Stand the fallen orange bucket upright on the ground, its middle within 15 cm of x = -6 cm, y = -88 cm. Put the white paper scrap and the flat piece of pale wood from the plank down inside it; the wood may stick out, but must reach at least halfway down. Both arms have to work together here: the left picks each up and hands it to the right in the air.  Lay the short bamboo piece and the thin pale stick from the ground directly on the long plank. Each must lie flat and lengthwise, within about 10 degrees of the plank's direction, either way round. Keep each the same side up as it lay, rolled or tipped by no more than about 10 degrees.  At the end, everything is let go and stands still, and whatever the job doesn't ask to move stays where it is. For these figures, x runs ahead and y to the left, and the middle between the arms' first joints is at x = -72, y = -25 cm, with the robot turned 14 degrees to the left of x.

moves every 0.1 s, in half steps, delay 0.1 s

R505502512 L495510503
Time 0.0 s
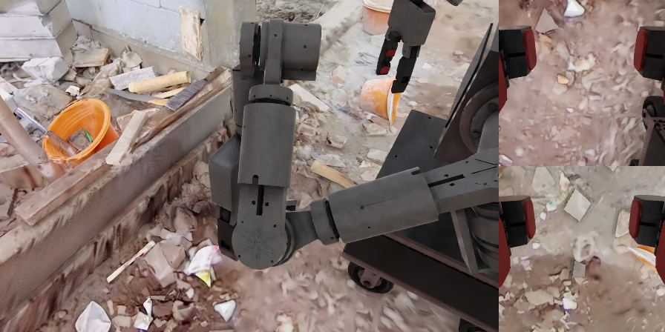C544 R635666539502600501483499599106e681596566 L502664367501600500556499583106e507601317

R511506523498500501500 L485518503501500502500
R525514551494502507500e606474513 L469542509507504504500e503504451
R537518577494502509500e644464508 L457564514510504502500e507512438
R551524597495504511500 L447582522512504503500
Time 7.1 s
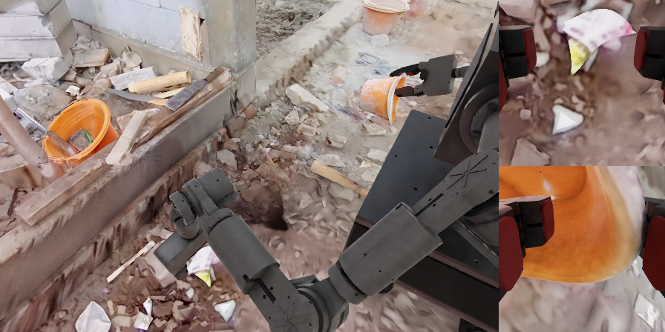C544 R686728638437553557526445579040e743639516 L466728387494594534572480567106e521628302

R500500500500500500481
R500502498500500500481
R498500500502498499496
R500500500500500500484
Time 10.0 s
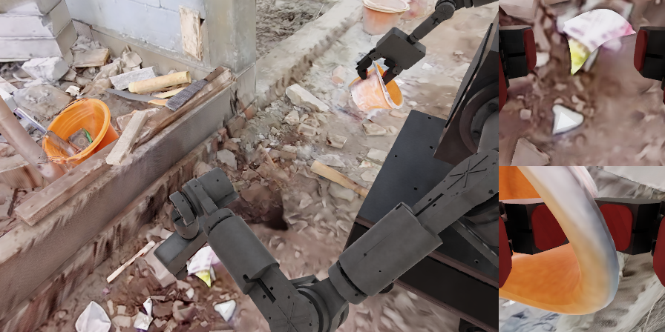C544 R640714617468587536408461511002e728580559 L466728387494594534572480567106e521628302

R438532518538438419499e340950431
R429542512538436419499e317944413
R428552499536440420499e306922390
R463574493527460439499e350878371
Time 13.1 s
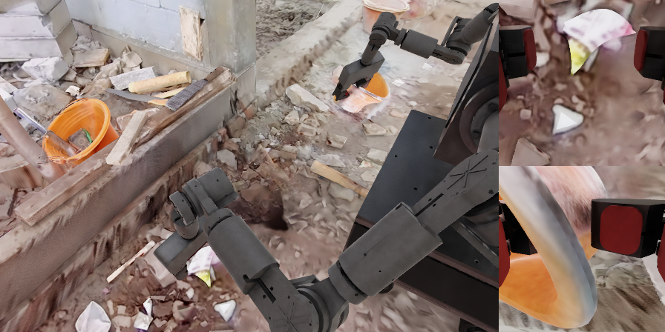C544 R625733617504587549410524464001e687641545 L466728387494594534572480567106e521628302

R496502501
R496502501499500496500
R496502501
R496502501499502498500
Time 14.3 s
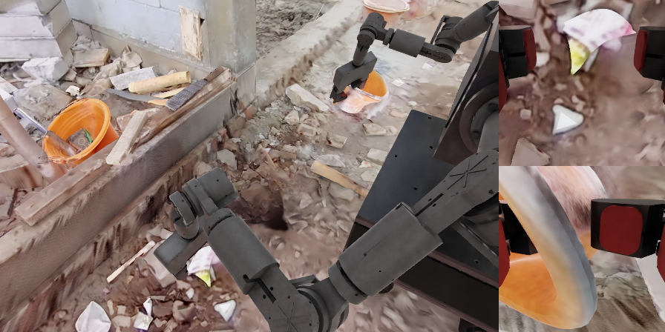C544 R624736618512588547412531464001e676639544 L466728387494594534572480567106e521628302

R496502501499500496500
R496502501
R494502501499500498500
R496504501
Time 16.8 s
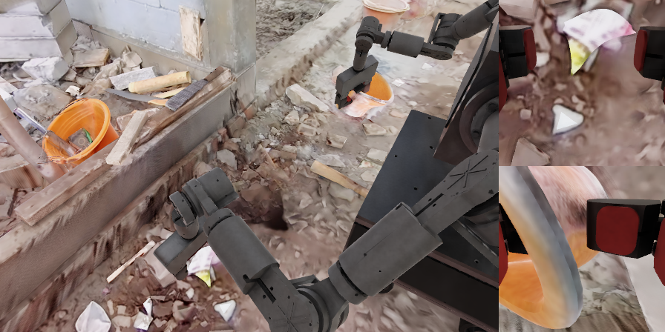C544 R628737608518587545415537462001e675637545 L465728387494594534572480567106e521628302

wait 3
R502504499
R502506499
R502506499
R502506499
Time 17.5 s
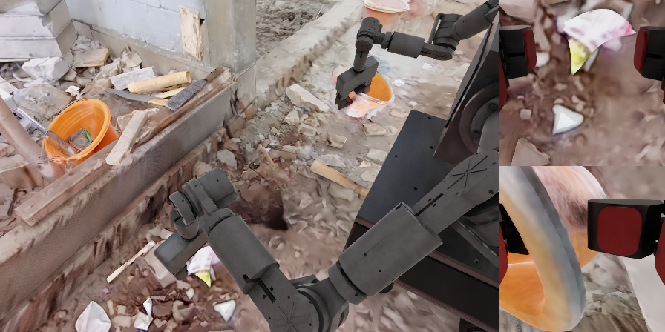C544 R628737608518588545415537462001e676637545 L465728387494594534572480567106e521628302

R502504499
R502502500
R502504500
R500506498
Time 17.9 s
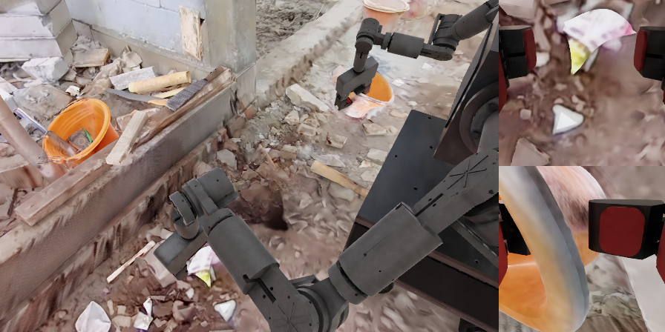C544 R628738608518588545415537462001e676638545 L465728387494594534572480567106e521628302

R500506498
R502506499
R502506499
R502506500
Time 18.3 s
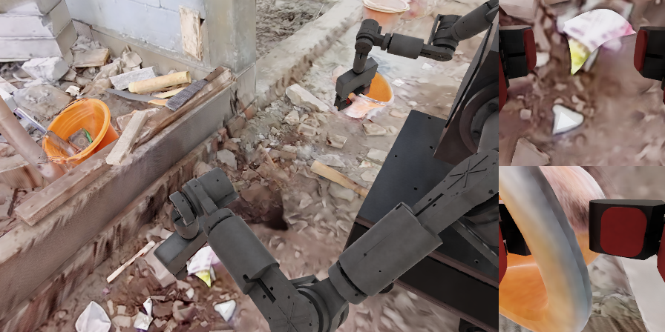C544 R628739608518587545415537462000e676638544 L465728387494594534572480567106e521628302

R502504500
R502504499
R502506499
R502504499
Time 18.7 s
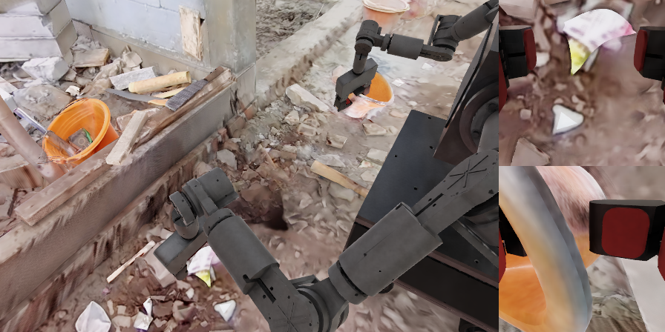C544 R628740608518587545415537462000e675638544 L465728387494594534572480567106e521628302

R502504499
R500506498
R502506499
R502504499
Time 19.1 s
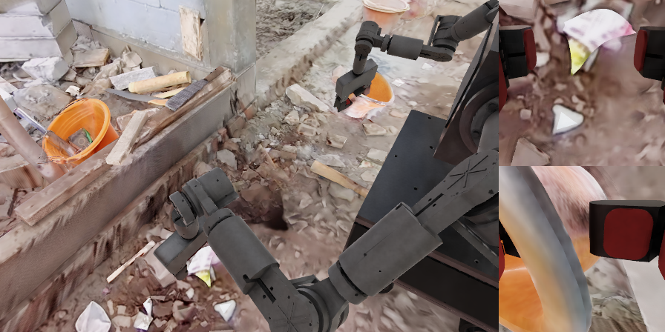C544 R629741608518587545415537462000e675638544 L465728387494594534572480567106e521628302

R500506498
R500504498
R502504499
R502506499
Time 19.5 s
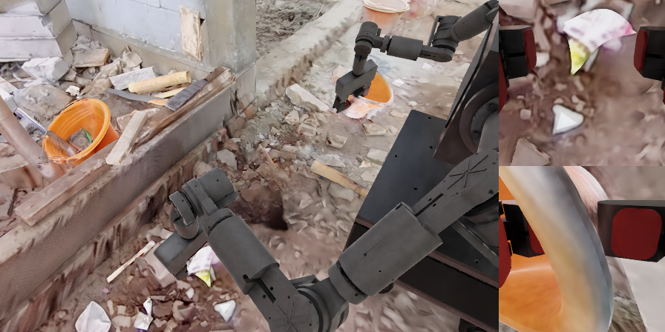C544 R629741608518587546415537462000e675638544 L465728387494594534572480567106e521628302

R502506499
R502504499
R500500500
hold
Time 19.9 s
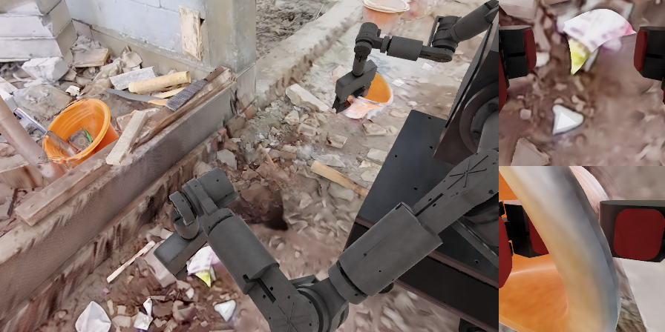C544 R629742609518587546415537462000e675639543 L465728387494594534572480567106e521628302

R500500498
R500500500
R498498501
hold
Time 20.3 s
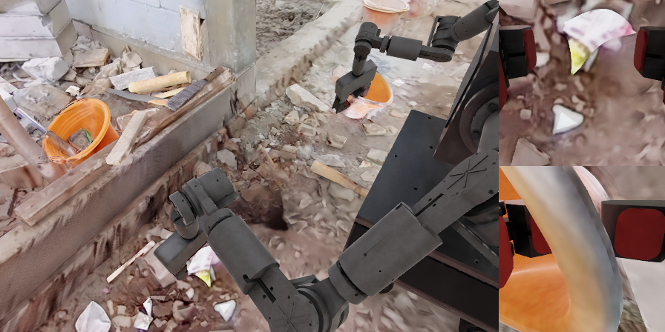C544 R629742609518587545415537462000e675638544 L465728387494594534572480567106e521628302

hold
hold
hold
R502500499500500500526
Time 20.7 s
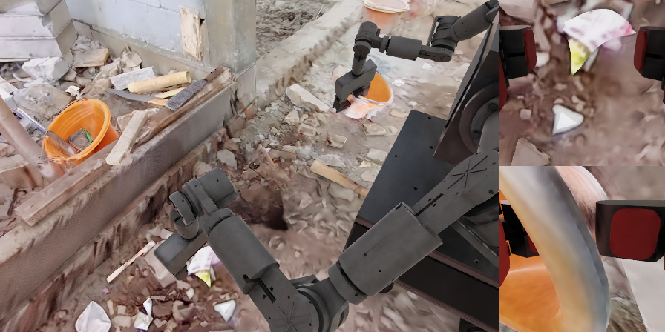C544 R628742609518587545415537462000e675638544 L465728387494594534572480567106e521628302

R502498499500500500526
R500498500500498500540
R500498500500500500532
R500498502500498500534
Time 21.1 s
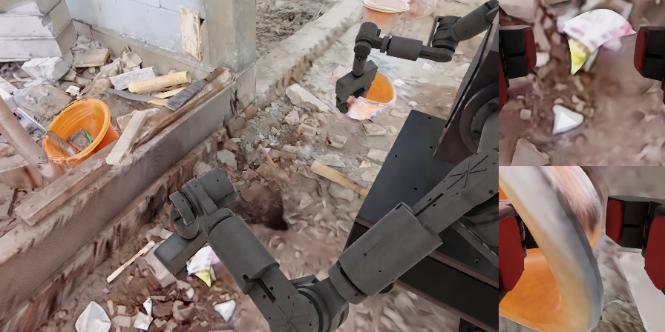C544 R629742607519588545415537463047e675639543 L465728387494594534572480567106e521628302

R500498500500498500537
R500496500500500500532
R500496500500500498534
R500494502500498498506
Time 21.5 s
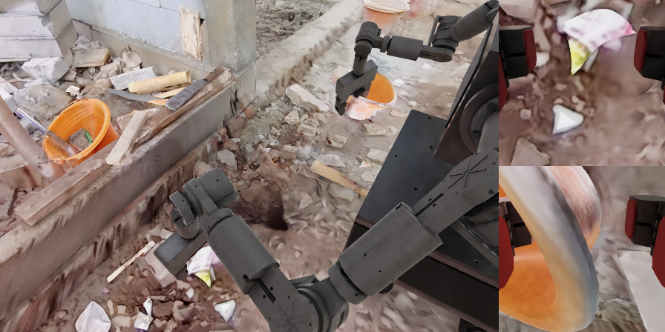C544 R630741608519587545415537463106e675638544 L465728387494594534572480567106e521628302

R498490501
R497482497
R495474495
R492448490
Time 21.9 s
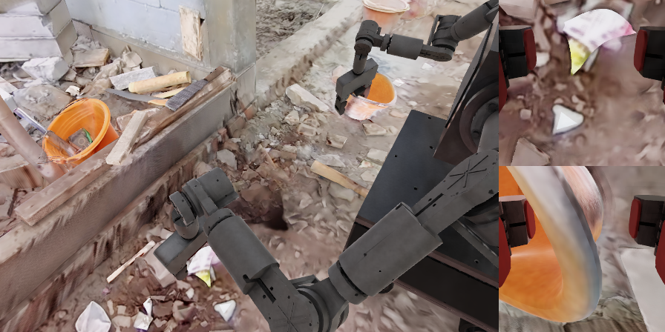C544 R629738607519587545415537463106e675637545 L465728387494594534572480567106e521628302

R487424485
R486408482
R484398480
R486404480e481458526
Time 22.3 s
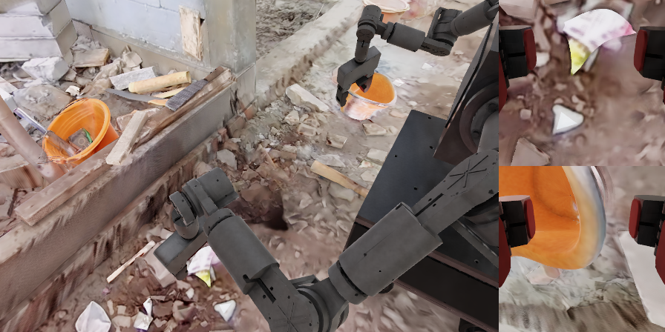C544 R627722603519587545415538462106e673633548 L465728387494594534572480567106e521628302

R488414483e482458524
R490440489
R494464492
R497482497
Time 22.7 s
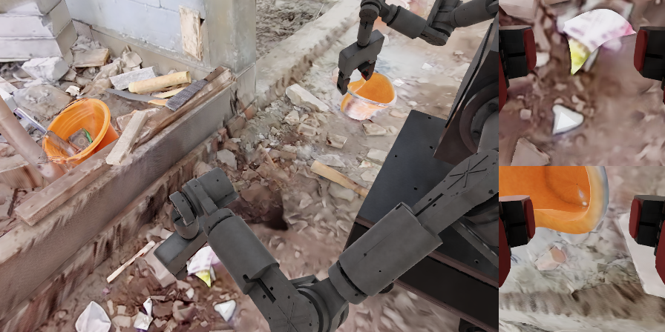C544 R624705601518587545415537463106e669626551 L465728387494594534572480567106e521628302

R498496500
hold
hold
L500510508
L503522515
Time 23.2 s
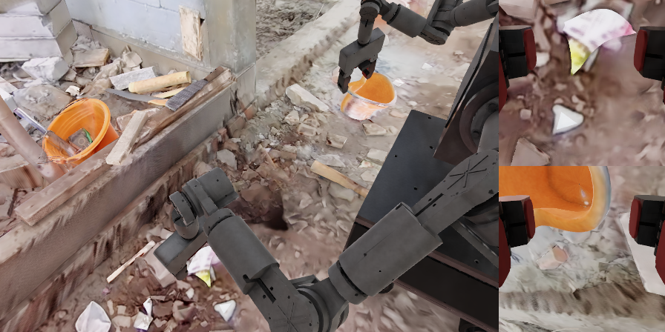C544 R624705601519587545415538463106e669626552 L465729387494594534572480567106e521629304

L503546532
L501568546
L498568541
L494564532
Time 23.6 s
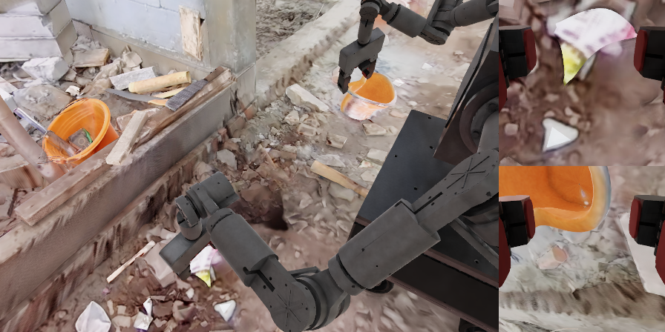C544 R624705601519587545415538463106e669626552 L466742395495594534572480567106e522632310

L491546520
L493530513
L496514507
L500504502
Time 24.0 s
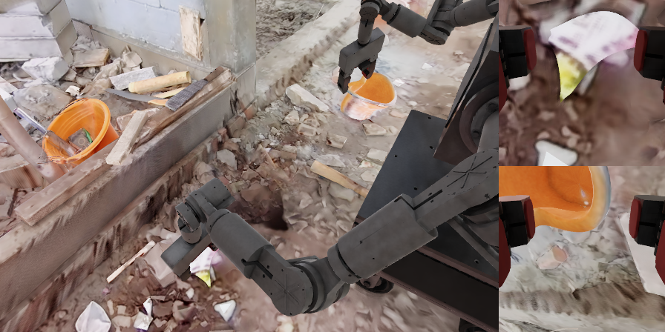C544 R624705601519587545415538463106e669626552 L465749397495594534571480567106e522633316

hold
hold
hold
L500502502
L500504502
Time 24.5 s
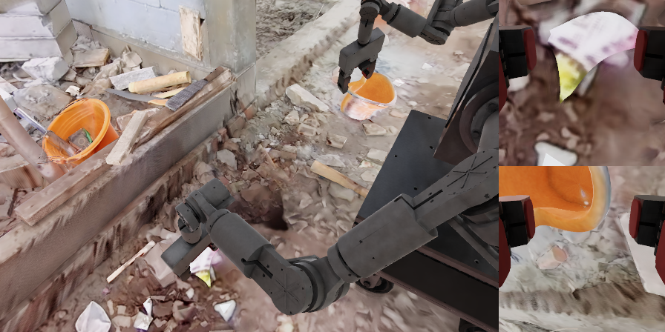C544 R624705601519587545415538462106e669626552 L464749398494594534572480567106e522633316

L500504500
hold
L500502500
L500504500
L500506500
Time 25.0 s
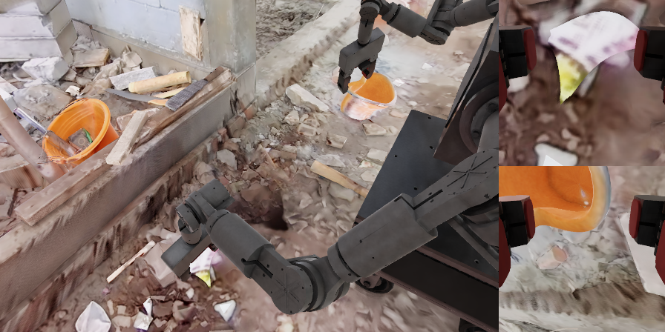C544 R624705601519587545415538462106e669626552 L464750398494594534572480567106e522633317

hold
L500504500
L500504500
L500504500
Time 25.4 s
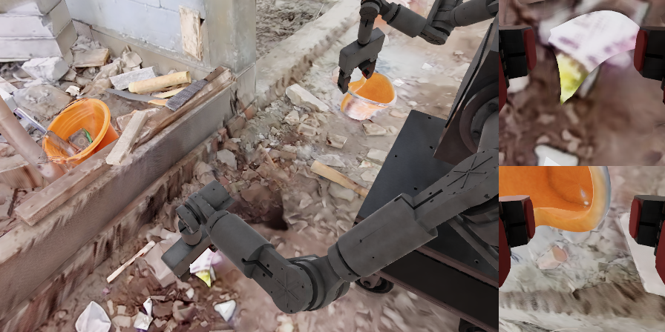C544 R624705601519587545415538462106e669626552 L464751398494594534572480567106e523633317

hold
L500504500
L500504500
L500504500
